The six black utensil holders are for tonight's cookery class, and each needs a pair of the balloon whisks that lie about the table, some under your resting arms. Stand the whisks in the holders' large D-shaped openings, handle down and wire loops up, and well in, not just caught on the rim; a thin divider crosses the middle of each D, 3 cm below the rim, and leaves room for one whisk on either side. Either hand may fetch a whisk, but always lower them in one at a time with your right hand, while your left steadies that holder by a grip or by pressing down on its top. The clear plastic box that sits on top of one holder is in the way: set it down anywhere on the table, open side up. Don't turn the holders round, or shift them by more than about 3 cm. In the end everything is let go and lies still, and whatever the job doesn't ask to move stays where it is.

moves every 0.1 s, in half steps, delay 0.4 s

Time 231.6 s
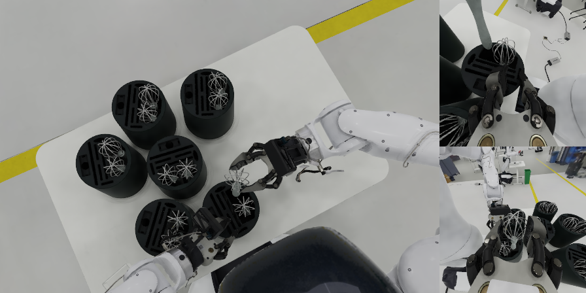C578 R508705274410514460460506592047e638680277 L511747253574545550563478426021e409688172

R501568494 L493510501
R501556494 L493510501
R499548493 L493510501
R498546495 L493510501
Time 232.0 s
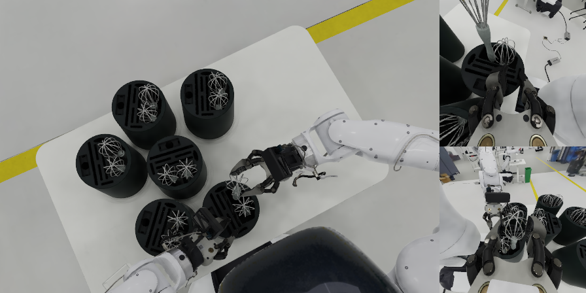C578 R509718273410514460460506592047e637684278 L511747253574545550563478426021e409688172

R501542494 L493510501
R500532496 L493510501
R500528496 L493510501
R500526496 L493510501
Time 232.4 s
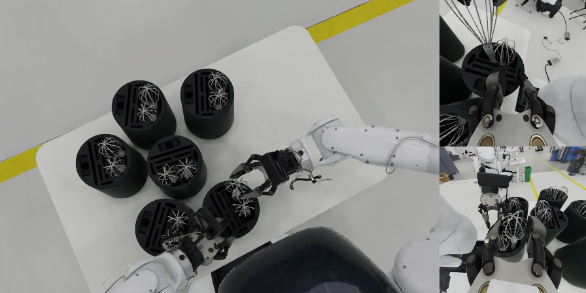C578 R509729273410514460460507592047e635688278 L511747253574545550563478426021e409688172

R500520496 L493510501
R499516497 L493510501
R499516497 L493510501
R499516497 L493510501
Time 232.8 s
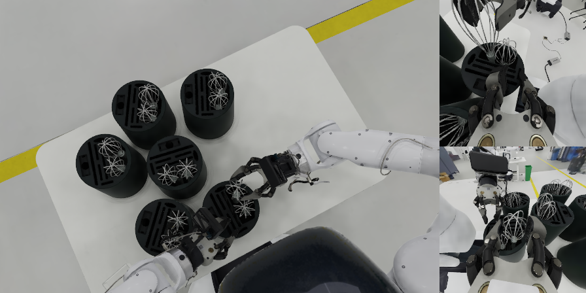C578 R509734272410514460460507592047e633690279 L511747253574545550563478426021e409688172

R498516495 L493510501
R498512495 L493510501
R499506497 L493510501
L493510501
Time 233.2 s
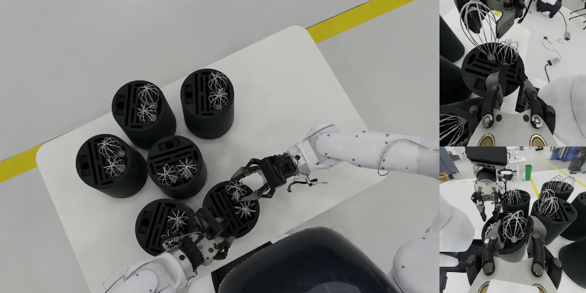C578 R510738272410514460460507592047e632691279 L511747253574545550563478426021e409688172

L493510501
L493510501
L493510501
L493510501
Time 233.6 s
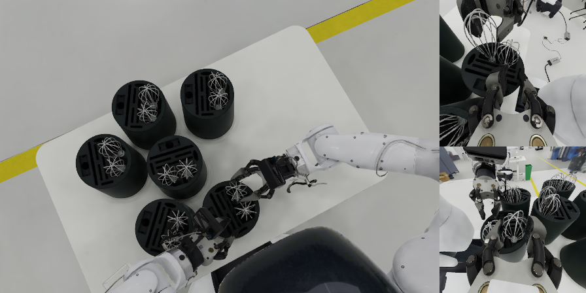C578 R510739272410515460461507592047e632692279 L511747253574545550563478426021e409688172

L493510501
L493510501
R501500498500500500522 L493510501
R501500498500500500522 L493510501
R500500500500500500518 L493510501
R500500500500500500505 L493510501
L493510501
L493510501
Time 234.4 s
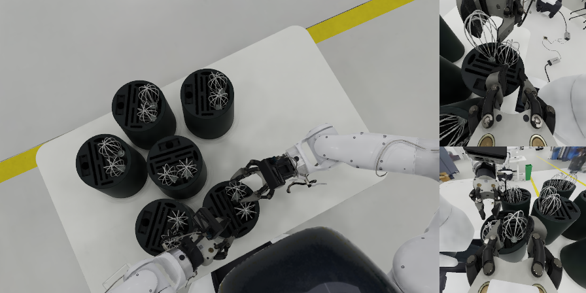C578 R509739272410514460460508591063e632692279 L511747253574545550563478426021e409688172

L493510501
R505496503 L493510501
R512492503 L493510501
R515490507 L491490496
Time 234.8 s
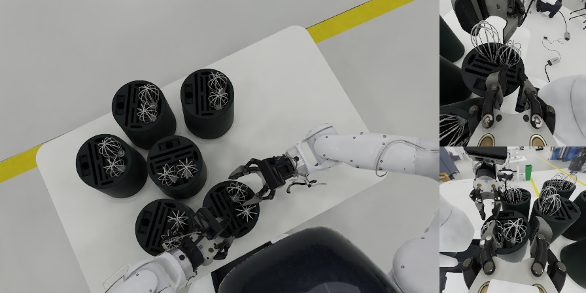C578 R509739272410514460460508591067e632692279 L511747253574545550563478426021e409688172

R515490507 L488468492
R518486513 L473452510
R522484515 L459448527504498500500
R517486515 L457460531506498501500
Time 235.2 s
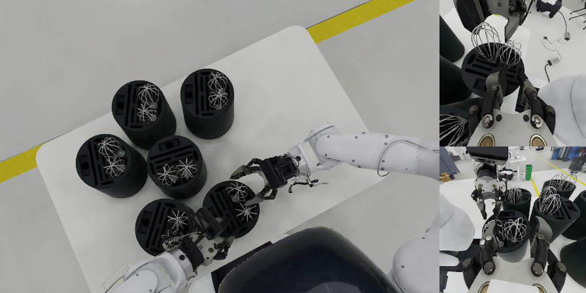C578 R511738272410514459460508591067e633691278 L510747253574546549563478426021e409686171

R516488512 L453464529504498500500
R518488513 L443462533504494500500
R519488516 L434460538506492501500
R512492512 L457472526505496503500
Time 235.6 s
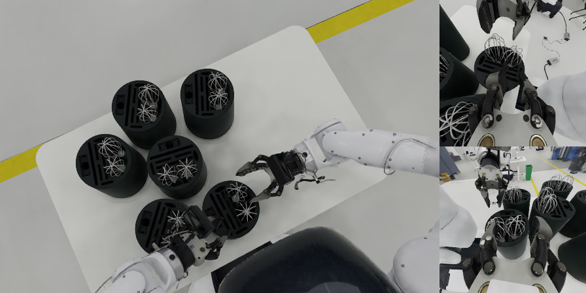C578 R515736274410514459460508591067e636689277 L504738255574546550564478426021e408680167

R514492517503504497500 L452478524505494503500
R520488524503506497500 L441474523504492502500
R521486530502508496500 L427472530505490503500
R515490520 L451478521505494503500
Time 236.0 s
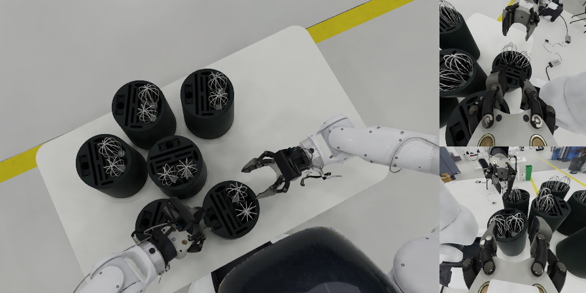C578 R518734276410514459460508591067e638687276 L494732260572544553566480427021e408675164

R516490518503504499500 L447486519504492502500
R520488524503504497500 L438486520504492502500
R521488530502506496500 L423486524505488504500
R514490522 L446488517505492503500
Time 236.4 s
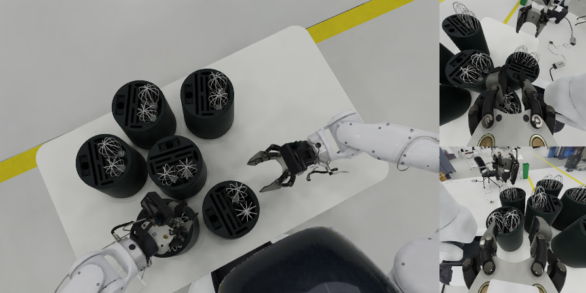C578 R521732280409517463464508593067e640684274 L483728264569544558569483430021e408671160

R513494524503506497500 L447490515505492503500
R514494531504508495500 L435492516504490502500
R517494534503510495500 L421492518505488504500
R512494526502506496500 L445492514503492503500
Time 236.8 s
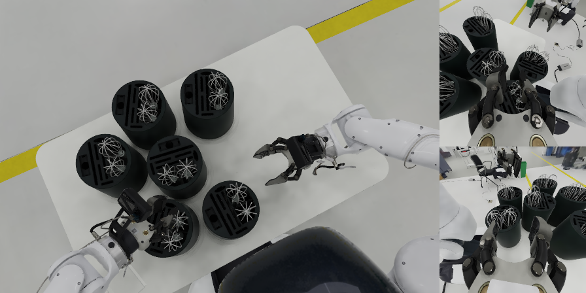C578 R524730284408518466467507594067e642682272 L472726267565543562573485433021e408668157

R512496526503506497500 L446494512504492502500
R514494531503508497500 L434494514505492503500
R516494536503510495500 L420498516505488504500
R512494526502508496500 L445496514505492503500
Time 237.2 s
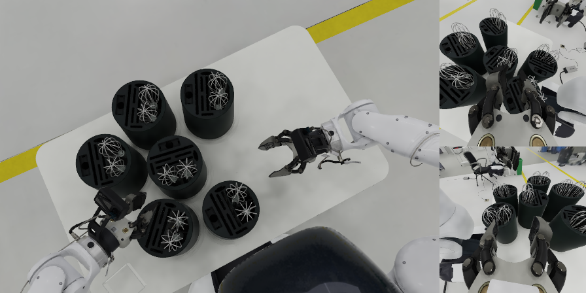C578 R527729290407522471471507596067e644680271 L460725269561543567577488438021e409667155

R511494525503508497500 L446496512505492503500
R512496532503508497500 L434496514504490502500
R514496537504510495500 L423498515503488503500
R510498527502508496500 L446496512505492504500
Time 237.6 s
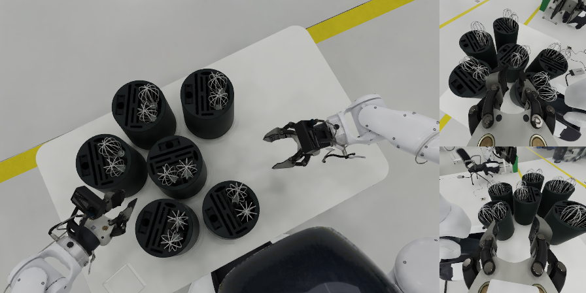C578 R529728295406525476476506597067e645678270 L448725271556542571581491442021e409666154

R510496527502508496500 L447496511505492503500
R512496532503510495500 L435498512505490503500
R515494540504512495500 L423500515505488504500
R510496527503508497500 L450500512504494502500
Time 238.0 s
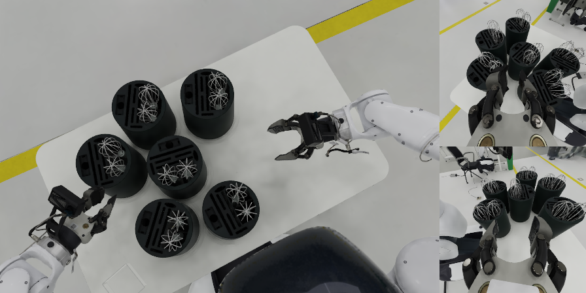C578 R531728300406527481482505598067e646677269 L436726273551542576584493447021e409666154

R508496526503506497500 L448498511504494502500
R511496529503508495500 L437498513504490502500
R510496531502508496500 L434498514505490503500
R512496532503510497500 L440496514505492503500
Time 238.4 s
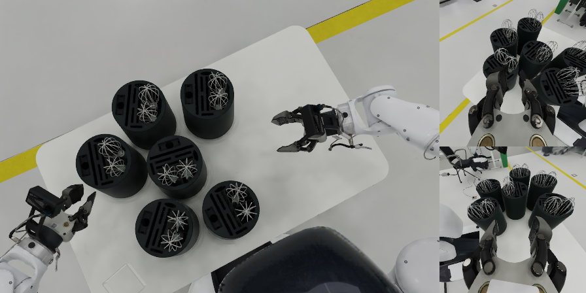C578 R533728306406530487488504599067e647676268 L423726275545540580588496452021e409666154

R511498534504510495500 L443498513504492502500
R510496527504508495500 L456496510504492502500
R507496523503508497500 L465496510504494502500
R506496520501506498500 L469496510
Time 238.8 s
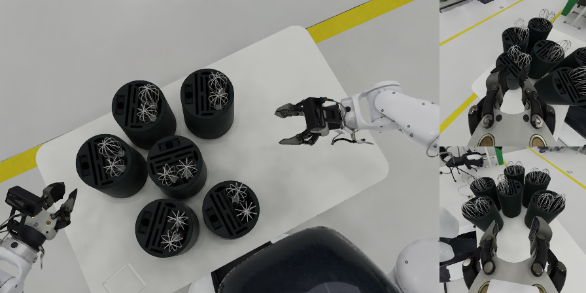C578 R535727311406533492493503600067e647675268 L412727277540539583590498457021e409667156

R505496518501504498500 L472496509504496502500
R504496515 L477494507
R503498512501504498500 L482494505
R503498512 L484496506502498501500
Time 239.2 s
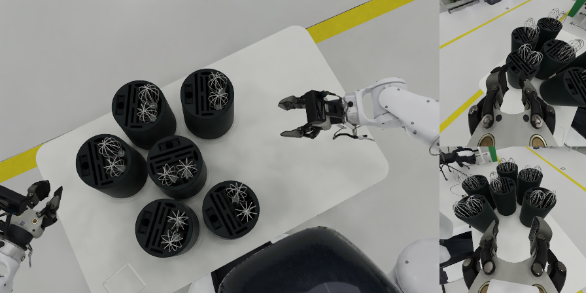C578 R536727315407536498498502600067e647675267 L404727278536539585592500461021e408669158

R505496513503504499500 L483494508
R504498515503506499500 L483494508502496501500
R504498515 L483494508e500512500
R503498508 L490494507e501512498
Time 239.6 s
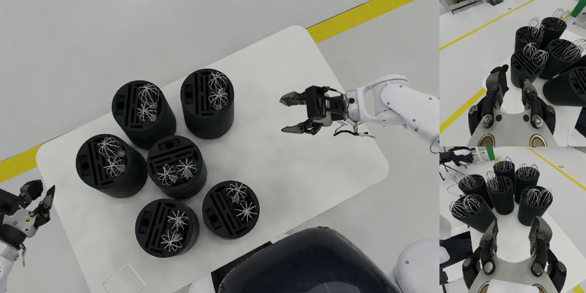C578 R537727318407537500500502600067e647675267 L400727278534538586593501463021e408669159

R503498503 L497498503
hold
L499496502
L501496503
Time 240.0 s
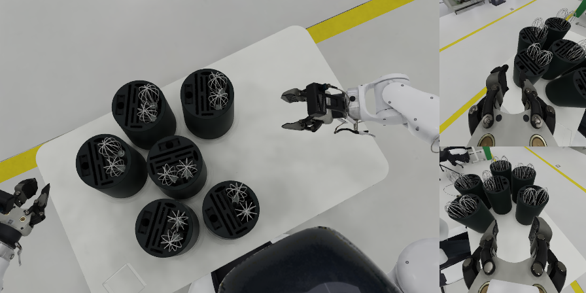C578 R538727320407537502503501600067e647675267 L397727279533538587593502464021e408670159

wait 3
L499498502502500501540
L499498502502500501540
L500498500500500500536
L499498502500500500517
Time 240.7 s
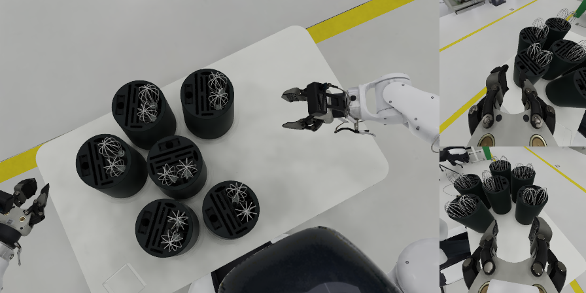C578 R538727320407537502503500600067e647675267 L397727279533538587593502464021e408671159

L499498502501500498507
hold
hold
hold
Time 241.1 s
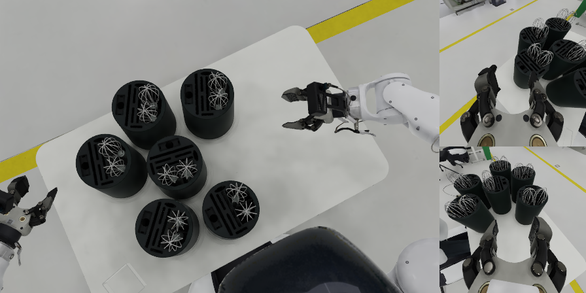C578 R538727320407537502503500600067e647675267 L397727279533538587593502464067e408671159

hold
hold
hold
hold
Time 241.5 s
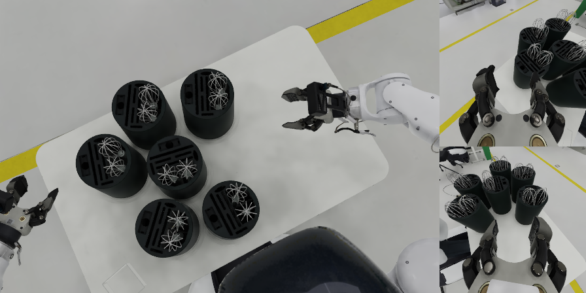C578 R538727320407537502503500600067e647675267 L397727280533537587593502464068e408671159

hold
hold
hold
hold
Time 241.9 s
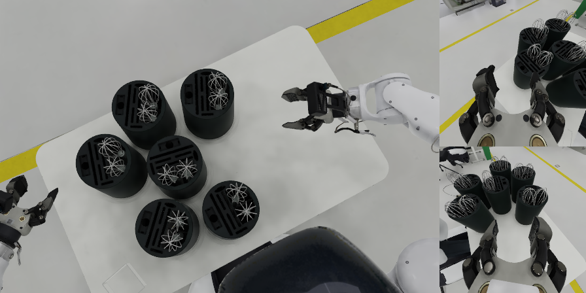C578 R538727320407537502503500600067e647675267 L397727280533537587593501464068e408671159

hold
hold
hold
hold
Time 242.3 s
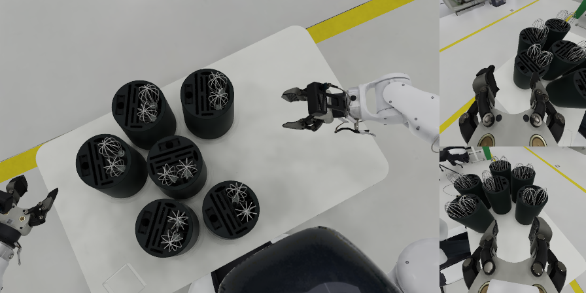C578 R538727320407537502503500600067e647675267 L397727280533537587593501464068e408671159

hold
hold
hold
hold
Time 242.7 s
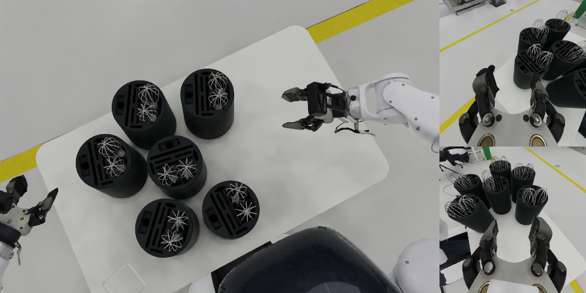C578 R538727320407537502503500600067e647675267 L397727280533537587593501464068e408671159

done
